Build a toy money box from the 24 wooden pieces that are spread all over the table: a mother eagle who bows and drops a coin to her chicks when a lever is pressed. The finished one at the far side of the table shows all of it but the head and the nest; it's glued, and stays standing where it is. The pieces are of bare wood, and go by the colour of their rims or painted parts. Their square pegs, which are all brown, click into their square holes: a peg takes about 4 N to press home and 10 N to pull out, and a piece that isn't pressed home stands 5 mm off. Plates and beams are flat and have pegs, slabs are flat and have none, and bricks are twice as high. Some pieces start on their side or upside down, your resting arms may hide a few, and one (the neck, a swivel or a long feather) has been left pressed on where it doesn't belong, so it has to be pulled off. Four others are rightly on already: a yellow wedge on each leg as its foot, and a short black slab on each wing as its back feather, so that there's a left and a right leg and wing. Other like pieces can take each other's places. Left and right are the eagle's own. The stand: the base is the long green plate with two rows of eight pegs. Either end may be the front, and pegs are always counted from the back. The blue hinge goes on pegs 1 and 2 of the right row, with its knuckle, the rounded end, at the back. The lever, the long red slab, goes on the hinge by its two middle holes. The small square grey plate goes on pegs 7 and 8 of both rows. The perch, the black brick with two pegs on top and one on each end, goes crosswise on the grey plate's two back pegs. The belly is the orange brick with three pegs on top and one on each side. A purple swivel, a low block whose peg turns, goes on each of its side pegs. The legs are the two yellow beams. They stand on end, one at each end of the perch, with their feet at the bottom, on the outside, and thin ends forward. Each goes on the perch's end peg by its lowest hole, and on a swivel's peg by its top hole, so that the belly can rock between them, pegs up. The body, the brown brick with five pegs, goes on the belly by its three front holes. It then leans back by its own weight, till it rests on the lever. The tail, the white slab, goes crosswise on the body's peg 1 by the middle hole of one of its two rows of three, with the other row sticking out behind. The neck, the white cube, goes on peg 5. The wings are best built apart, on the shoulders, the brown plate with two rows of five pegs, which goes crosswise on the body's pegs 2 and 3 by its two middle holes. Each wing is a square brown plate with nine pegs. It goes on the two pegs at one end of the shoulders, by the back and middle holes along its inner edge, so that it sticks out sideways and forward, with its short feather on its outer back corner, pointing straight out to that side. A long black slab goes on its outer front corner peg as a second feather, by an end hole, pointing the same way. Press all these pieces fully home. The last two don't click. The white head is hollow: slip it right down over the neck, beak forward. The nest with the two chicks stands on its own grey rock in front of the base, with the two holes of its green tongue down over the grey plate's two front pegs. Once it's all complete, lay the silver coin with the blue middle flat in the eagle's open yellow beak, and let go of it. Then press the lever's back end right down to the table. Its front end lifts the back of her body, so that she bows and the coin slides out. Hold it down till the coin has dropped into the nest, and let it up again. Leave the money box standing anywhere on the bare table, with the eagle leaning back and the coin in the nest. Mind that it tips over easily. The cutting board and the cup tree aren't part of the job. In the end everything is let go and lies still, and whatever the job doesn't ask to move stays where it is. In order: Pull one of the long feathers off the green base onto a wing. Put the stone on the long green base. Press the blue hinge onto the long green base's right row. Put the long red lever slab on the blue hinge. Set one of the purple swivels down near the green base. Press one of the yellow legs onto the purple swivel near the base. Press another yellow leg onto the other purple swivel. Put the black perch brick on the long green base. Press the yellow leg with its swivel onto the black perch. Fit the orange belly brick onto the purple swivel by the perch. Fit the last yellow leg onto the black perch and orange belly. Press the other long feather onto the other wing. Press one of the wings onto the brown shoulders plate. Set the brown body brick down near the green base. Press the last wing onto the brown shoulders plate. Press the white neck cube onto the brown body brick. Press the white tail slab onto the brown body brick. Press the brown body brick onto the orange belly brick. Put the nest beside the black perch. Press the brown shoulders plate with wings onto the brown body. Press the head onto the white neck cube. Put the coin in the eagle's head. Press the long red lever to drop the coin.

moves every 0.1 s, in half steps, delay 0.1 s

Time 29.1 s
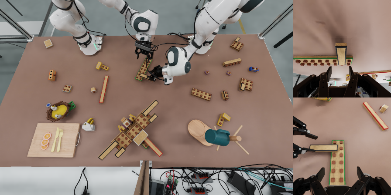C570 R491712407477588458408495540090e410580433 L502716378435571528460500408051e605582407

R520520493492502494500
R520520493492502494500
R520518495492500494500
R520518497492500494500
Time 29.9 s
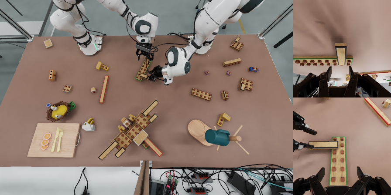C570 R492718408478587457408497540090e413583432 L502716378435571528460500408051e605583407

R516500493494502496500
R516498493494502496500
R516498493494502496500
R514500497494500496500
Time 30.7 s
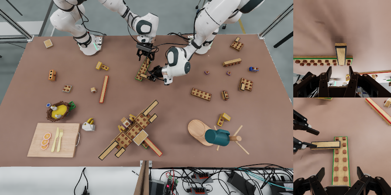C570 R494718408480586454409500541090e415584432 L502716378435571528460500408051e605583407

hold
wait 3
R496516492
R493532482
R489548475
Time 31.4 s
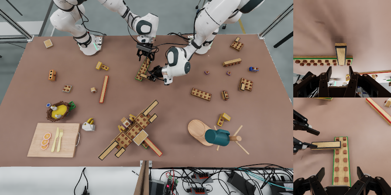C570 R494718407480586454409500540090e415584432 L502716378435571528460500408051e605583407

R485556475
R487546483
R489540487
R493530490
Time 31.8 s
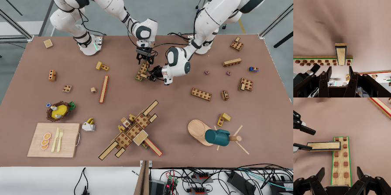C570 R492726403480586454408500540090e417587430 L502716378435571528460500408051e605583407

R495524490
R497520490
R497518490
R498518492
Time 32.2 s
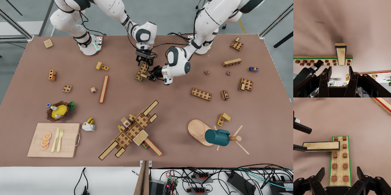C570 R492729402480586454408500540090e418589429 L502716378435571528460500408051e605583407

R498518492
R498518492
R498516492
R500512494
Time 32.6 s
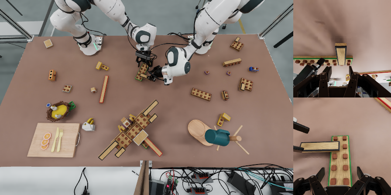C570 R491731401480586454408500540090e419590428 L502716378435571528460500408051e605583407

R500508496
R502504498
hold
hold
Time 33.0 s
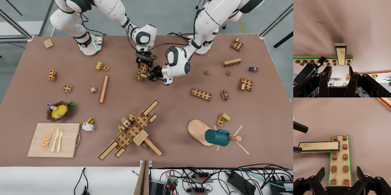C570 R491732400480586454408500540090e419591427 L502716378435571528460500408051e605583407

R500502500502502500494
R500502500502502500494
R500502500502502500494
hold
hold
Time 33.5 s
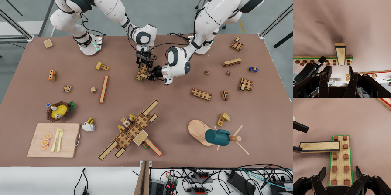C570 R491733400480586454408500540084e419591427 L502716378435571528460500408051e605582407

hold
R498500504
R498500504
R498500504
R498500504
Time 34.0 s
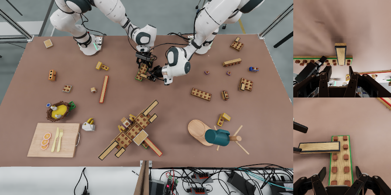C570 R491733399480587454409500541084e419591427 L502716378435571528460500408051e605582407

R498500504500500500494
R498500502500500500494
R498500502500500500494
hold
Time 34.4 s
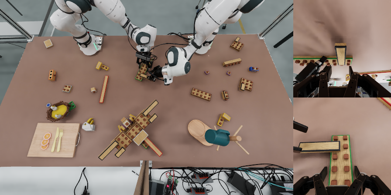C570 R491733400480587454409500541078e419591427 L502716378435571528460500408051e605582407

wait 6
R496500502500500500494
R496500502500500500494
R496500502500500500494
hold
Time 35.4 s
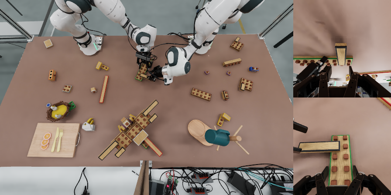C570 R491733400480587454409500541072e419591427 L502716378435571528460500408051e605582407

hold
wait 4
R500496498
R500496498500500500460
R500496498500500500460
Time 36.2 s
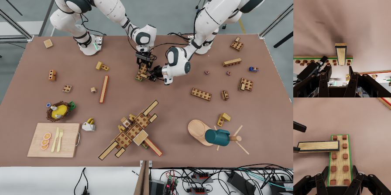C570 R491733400480587455409500541071e419591427 L502716378435571528460500408051e605582407

R500496498500500500460
R500496498500500500460
R500496498500500500460
R500496498500500500460
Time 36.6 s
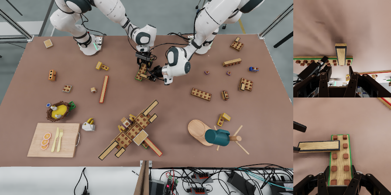C570 R491733400480587455409500541064e419591427 L502716378435571528460500408051e605582407

R500496498
hold
hold
hold
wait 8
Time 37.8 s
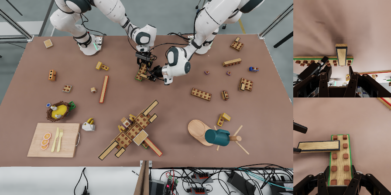C570 R491733400480587454409500541064e419591427 L502716378435571528460500408051e605582407

hold
L488514503
L476526509
L463540512
L455550510
L458550502
L456548494
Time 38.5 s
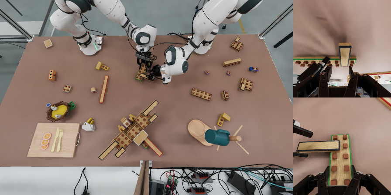C570 R491733400480587455409500541064e419591427 L501718381436571529459501409051e603583407

L457544486
L459542484
L463536484
L465534484
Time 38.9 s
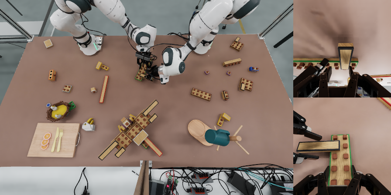C570 R491733400480587455409500541064e419591427 L497723383437571530460502409051e600587404

L467532484
L467532484
L469532486
L471532486
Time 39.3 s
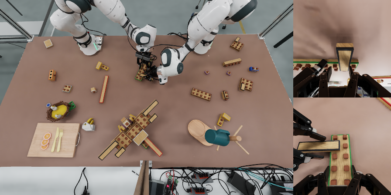C570 R491733400480587455409500541064e419591427 L495724383436571530460502408051e599589403

L473528485
L477526485
R504498498 L479524483
R504498498 L481524485
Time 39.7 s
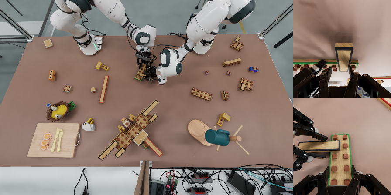C570 R491733400479587455409500541064e419591427 L494725384436571530460502408051e598590402

L483522483
L483522483
L483518487
L486514491
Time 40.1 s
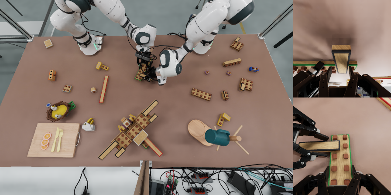C570 R491732400480587455409500541064e419591427 L493727382436571529460501408051e598592401

L490508497
L496500500
L500494502
L502490502
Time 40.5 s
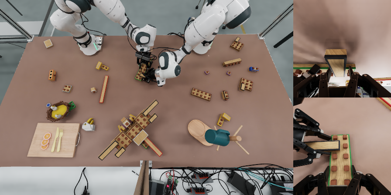C570 R491732400480587455409500541064e419591427 L491729381435571528460500408051e597594399

L502490502
L504492502
L506494500
L506494500
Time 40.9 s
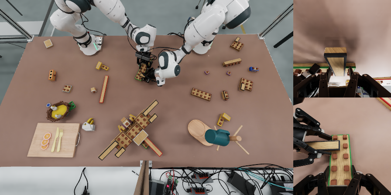C570 R491732400480587455409500541064e419591427 L490729382435570528460500408051e596594399

L506494500
L508494500
L508496502
L508498502
L508500504
L508500506
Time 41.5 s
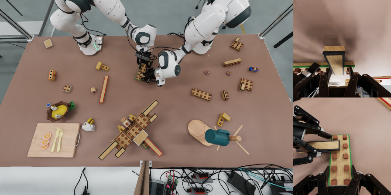C570 R491732400480587455409500541064e419591427 L490728381435570528460500408051e597594399

L508500506
L504500504
hold
hold
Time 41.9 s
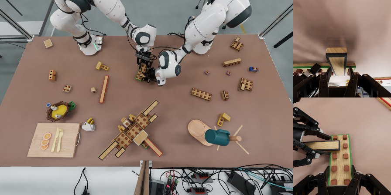C570 R491732400480587455409500541064e419591427 L491729382435571528460500408051e597594399

L498498502500502500460
L498498502500502500460
L498498502500502500460
L498500500500502500467
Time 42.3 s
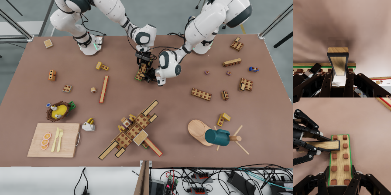C570 R491732400480587455409500541064e419591427 L491728382435571528460500408032e597593399

L498500500500502500468
L498500500500502500468
L498500500500502500468
hold
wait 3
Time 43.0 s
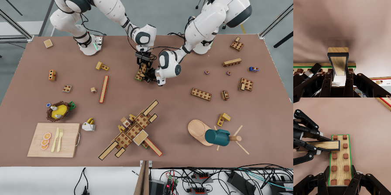C570 R491732400480587455409500541064e419591427 L492728382435571528460500408032e597593399

hold
hold
hold
hold
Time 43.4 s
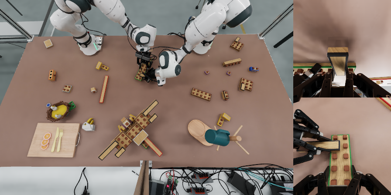C570 R491732400480587455409500541064e419591427 L492728382436571529460500409032e597593399

R500506500
R498512502
R498516502
R496522504
R496526506502500502490 L496498500
R494530508 L496498502
R491534510 L494498502
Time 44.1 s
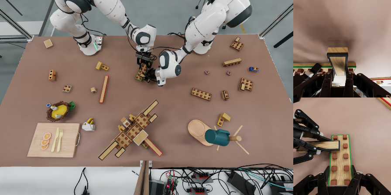C570 R491733400480586454409500540064e419591427 L492729381436571529459500409032e597593399

R489538509 L494498502
R489542511 L492492502
R487546511506502502490 L492486502
R487546511 L490482499
R487546511506502502490 L488478499
R487546511506502502490 L488474499
R487546511506502502490 L486468499500500504490
R487546511506502502490 L484464499
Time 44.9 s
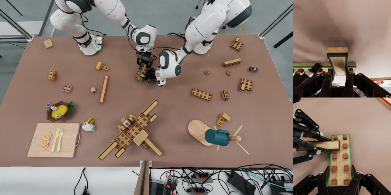C570 R491733400480586454408500540064e419591427 L492729381436571529459500409032e597593399

R487546511506502502490 L482460497
R487546511506502502490 L482460497
R487546511506502502490 L482460497
R487546511506502502490 L482454497
R487546511506502502490 L482448497
R487546511506502502490 L484446497
R489548513506502502490 L484450499
R489550513508502500490 L486452499
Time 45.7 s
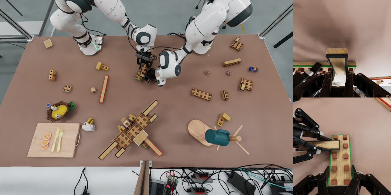C570 R491733399479586453409500541064e419591427 L492728381436571529459500409031e597593400

R489552515508502500490 L486456499
R489552515508502500490 L486456499
R489552515508502500490 L486458499
R489552515508502500490 L486458499
R489552515508502500490 L486458499
R489552515508502500490 L486458499
R489558515510502501490 L484456499
R487564517510502501490 L482456499
R487570517510502501490 L480456497500496506490
R487570517510502501490 L480456497500496506490
R487570517510502501490 L480456497500496506490
R487570519510502501490 L480456497500496506490
R487570517510502501490 L480456497500496506490
R487570517510502501490 L480456497500496506490
R487570517510502501490 L480456497500496506490
R487570517510502501490 L480456497500496506490
R487570517510502501490 L480456497500496506490
R487570517510502501490 L480456497500496506490
R483572519510502501490 L488462497502496506490
R477572521510502501490 L494470496502496506490
R473574523510502503490 L500476496502496508490
R467576522510502503490 L506482494502496508490
R465576524510504503490 L510486495504496508490
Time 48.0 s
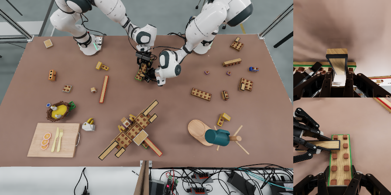C570 R491732399479585452408500540064e419591427 L492727381436571529459500409031e597593400

R463576524512504503490 L512488495503498510490
R461576524512506503490 L510486495503498510490
R461576526512506503490 L508484494503498512490
R459576526512506503490 L506482494503498512490
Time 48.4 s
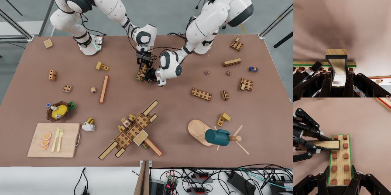C570 R491732399480585452408500539064e420591427 L492727381435570530459501409032e598593399

R459576526512506503490 L504480494501498512490
R459576526512506505490 L502478494501496514490
R457576526512508505490 L502476494501496514490
R457576526512508505490 L500474494503496514490
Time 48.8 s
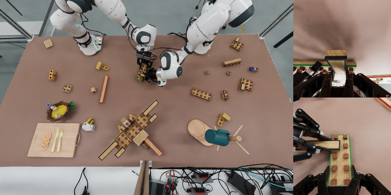C570 R492732399480585452408501539064e420591427 L493727381434568531458501409031e599593399

R457576526512508505490 L500472494503496514490
R457576526512508505490 L498472492503496514490
R457576526512508505490 L496470492503496514490
R457576526512508505490 L496468492503496514490
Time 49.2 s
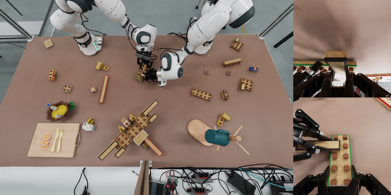C570 R492732399480585451408501539064e420591428 L493727381432566532459501409031e600593398

R457576526512508505490 L494466492503496516490
R457576526512508505490 L494464492503496516490
R455578526512508505490e518524495 L492464492503496516490
R457574524512508505490e518524495 L497470490501496514490
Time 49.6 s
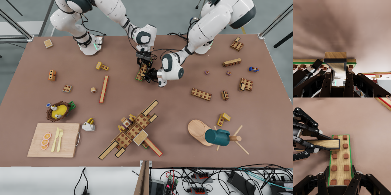C570 R491733399480585452408500538064e420592428 L492724382430563533458501409031e601593397

R461564524512508503490 L509494486498494506490
R461564524512510503490 L517512489498494502490
R461564524514510503490 L520520491498494500490
R461564524514510503490 L520522493
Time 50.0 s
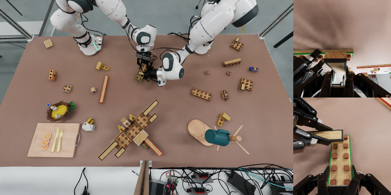C570 R491734399480585451407500538064e421592428 L489719381427559534458500409031e603592398

R459564524514510503490 L518522497
R461564524514510503490 L512518501
R461564524514510503490 L502512502
R459564524514510503490 L496506502
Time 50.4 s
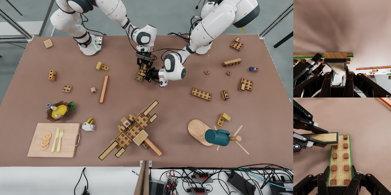C570 R491734399480585451407500538064e421592428 L492721380426560532460500408031e604592397

R459564524514510503490 L494500500
R459564524514510503490 L496498498
R461564524514510503490 L496498496
R459564524514510503490 L498498496
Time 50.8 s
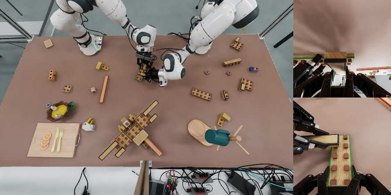C570 R491734399480585451407500538064e421592428 L492722381427560532460500408031e604593397

R461564524514510503490 L498498496
R461564524514510503490 L498498496
R461564524514510503490 L498498496
R461564524514510503490 L498498496
R461564524514510503490 L498498496
R461564524514510503490
R461564524514510503490
R461564524514510503490
R459564524514510503490
R471546517510506503490 L514480499
R484526509506504500490 L530460496500504500490
R490518505504502500490 L556448493498510498490
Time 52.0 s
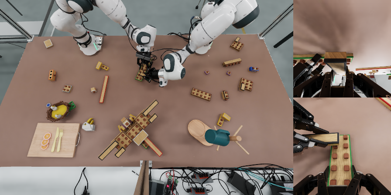C570 R491734399480585451407500538064e421592428 L492722380426560532460499408031e604593397

R494510502502502500490 L582440494496516496490
R500502500500500500490 L606444499495520490490
L594460511497516488490
R498500500 L597466515499518486490
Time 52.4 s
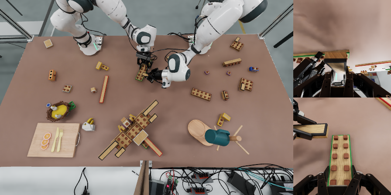C570 R492734399480585450407500537064e421592429 L497715376426559533456496410031e608588399

R494496498 L601472517499520486490
R492494498 L611474514499522486490
R492494498 L598478511499516488490
R490490497 L602478509499516488490
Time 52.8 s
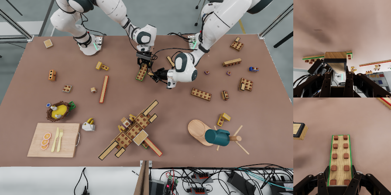C570 R492734400481585450407501537064e421592429 L509711375431562538448495414031e612583404

R490488497 L606478511497518488490
R488484497502498502490 L614476512497522486490
R486482497 L598480511497518488490
R484480499502496500490 L602480509497518488490
